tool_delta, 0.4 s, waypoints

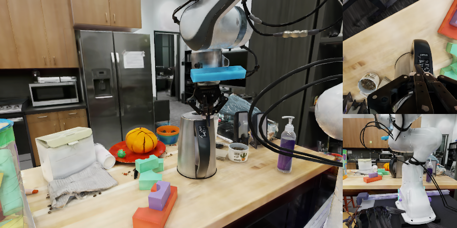R 111 189 599, 4 100 0, -100 4 -5, 0. Camera 408, -1 26 97, 100 2 0

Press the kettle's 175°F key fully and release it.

R499508496495499500500
